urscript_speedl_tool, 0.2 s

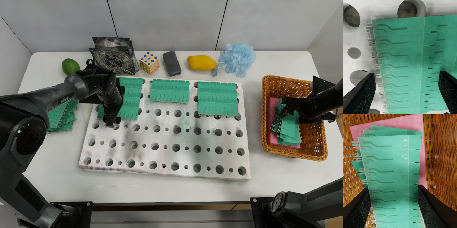R 402 654 319, -16 98 14, 94 19 -29, 60. L -185 676 354, -2 99 12, 6 -12 99, 79. Camera 730, 0 89 45, 100 0 0

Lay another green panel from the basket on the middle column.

speedl(in_tool([0.000, -0.015, -0.054, -0.02, -0.01, -0.04]), a=5) # right
rq_move(115) # right
speedl(in_tool([0.010, 0.002, -0.058, 0.04, -0.01, 0.10]), a=5) # left
rq_move(51) # left
